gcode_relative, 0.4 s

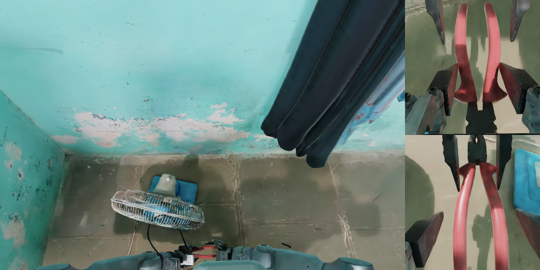R 198 9 120, 14 81 -57, 97 2 26, 77. L 197 50 127, 20 -65 -74, -96 0 -27, 44. Camera 76 58 1525, 48 -3 -88, -2 -100 2

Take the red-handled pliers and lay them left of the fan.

T1 G91 G1 X-2.0 Y-66.4 Z26.0 A0.2 B0.0 C0.1 S78.2
T2 G91 G1 X-4.0 Y85.1 Z-6.2 A-2.5 B1.2 C7.9 S0.0
